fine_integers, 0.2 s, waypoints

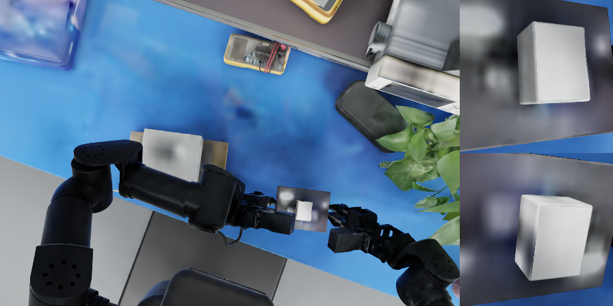R 291 -248 87, 16 54 -83, 93 20 31, 14. L 249 -84 86, 21 -46 -86, -97 -20 -13, 15. Camera 278 38 1279, 6 2 -100, 33 -94 0
29126,-24811,8714,-16815,-22732,-8104,1414,24894,-8367,8560,21650,-18328,6980,1455

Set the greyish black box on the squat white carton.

28606,-20843,12097,-16399,-22484,-8444,1417,25249,-7206,12328,21329,-18183,7379,1382
